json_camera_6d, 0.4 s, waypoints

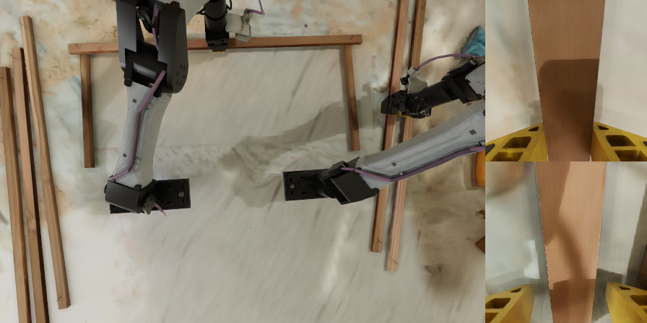R 506 -169 684, -3 4 100, 99 13 3, 52. L -77 -383 653, -4 5 100, 6 100 -5, 27. Camera 674, 3 -4 -100
{"right": {"position": [0.506, -0.169, 0.684], "rotation": [0.133, -0.990, 0.046, 0.991, 0.134, 0.027], "gripper": 0.052}, "left": {"position": [-0.077, -0.383, 0.653], "rotation": [0.997, -0.056, 0.046, 0.058, 0.997, -0.046], "gripper": 0.027}}

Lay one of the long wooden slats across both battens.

{"right": {"position": [0.505, -0.167, 0.688], "rotation": [0.126, -0.991, 0.054, 0.991, 0.128, 0.027], "gripper": 0.010}, "left": {"position": [-0.080, -0.384, 0.655], "rotation": [0.997, -0.065, 0.047, 0.067, 0.997, -0.043], "gripper": 0.053}}
